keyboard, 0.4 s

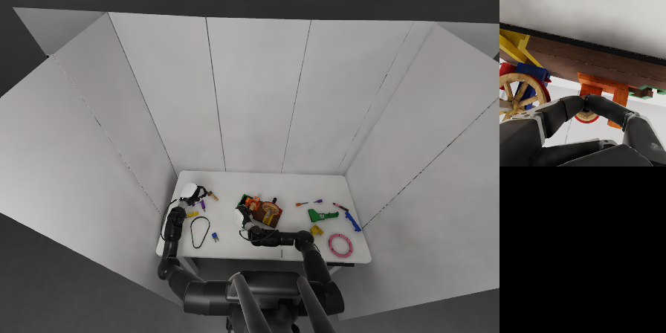R 16 1130 577, 52 53 67, -85 26 46, 0, tips -5 140 172, -4 160 172, -9 119 109, -35 125 113, -59 129 105. L -246 1055 658, 54 79 29, 17 -45 88, 0, tips 4 145 172, 6 162 174, 12 121 112, 39 124 115, 64 129 106. Camera 1200, 1 77 64, 100 -1 0

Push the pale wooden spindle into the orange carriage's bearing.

R> d3 w4
